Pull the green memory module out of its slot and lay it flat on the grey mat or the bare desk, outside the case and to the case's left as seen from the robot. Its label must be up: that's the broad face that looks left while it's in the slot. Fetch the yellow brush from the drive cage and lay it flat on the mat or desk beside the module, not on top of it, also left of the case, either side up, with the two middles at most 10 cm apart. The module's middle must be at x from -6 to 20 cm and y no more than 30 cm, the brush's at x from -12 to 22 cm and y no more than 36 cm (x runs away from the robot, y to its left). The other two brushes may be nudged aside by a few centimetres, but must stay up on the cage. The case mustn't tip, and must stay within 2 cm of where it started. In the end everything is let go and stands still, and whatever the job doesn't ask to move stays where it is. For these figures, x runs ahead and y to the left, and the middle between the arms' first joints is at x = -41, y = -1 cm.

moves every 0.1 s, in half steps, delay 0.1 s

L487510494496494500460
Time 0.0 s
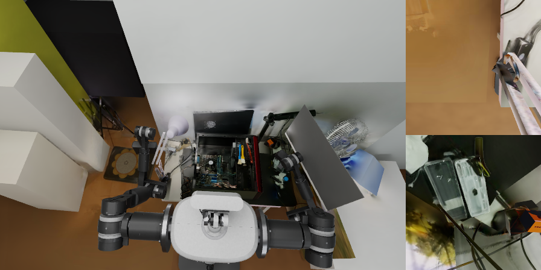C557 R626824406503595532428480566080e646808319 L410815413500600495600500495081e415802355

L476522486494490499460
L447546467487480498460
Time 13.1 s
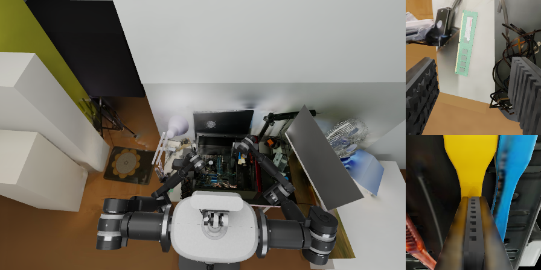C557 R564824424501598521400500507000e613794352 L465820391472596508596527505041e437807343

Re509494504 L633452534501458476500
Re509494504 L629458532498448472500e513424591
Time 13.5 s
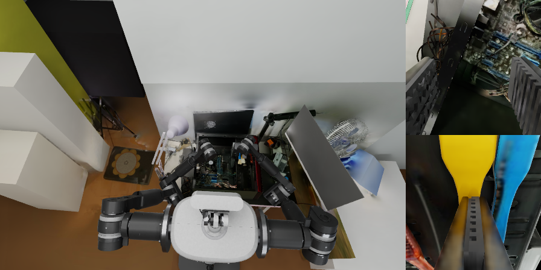C557 R564825424501598520400500507000e614794352 L493811398490600500592509539041e448793356

L572486517487446480500e493458546
L564488514489448481500e492470534
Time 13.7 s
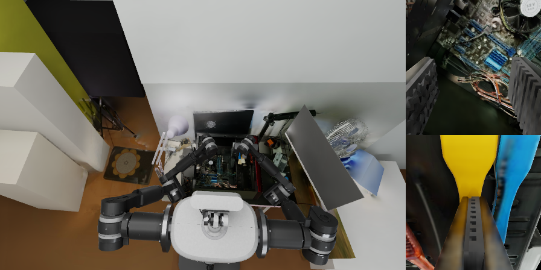C557 R564824424501598520400500507000e614794352 L502810400499600495582504558041e448789361

L540492513495464488500
L523494507497480492500
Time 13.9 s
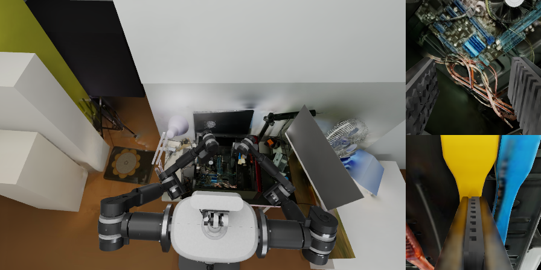C557 R564825424501598520400500507000e614794352 L508809401506599492570501571041e448786364

L513498502498490495500e490494511
Le488494512
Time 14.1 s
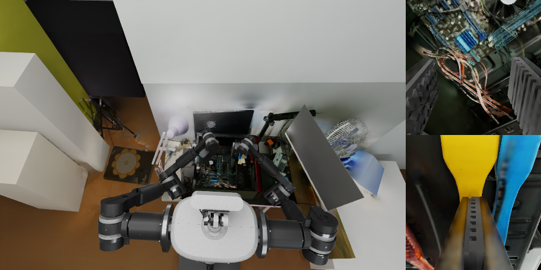C557 R564825424501598520400500507000e614794352 L510809402510599491566500575041e448786364

L496500504
hold
